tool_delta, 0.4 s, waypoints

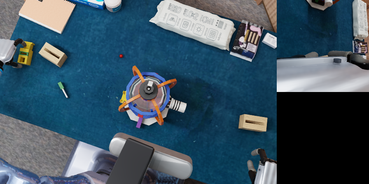R 373 1079 -40, -35 76 55, 29 -47 83, 19, tips -23 86 131, -28 124 131, -29 84 76, -47 87 73, -63 88 64. L -491 1307 377, 51 86 0, 17 -10 98, 76, tips 33 62 138, 38 155 134, 36 85 76, 53 87 71, 71 91 66. Camera 1363, 0 99 17, 100 0 0

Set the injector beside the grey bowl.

R500500500500500500507t500501500i500499500 L500500507500500500506
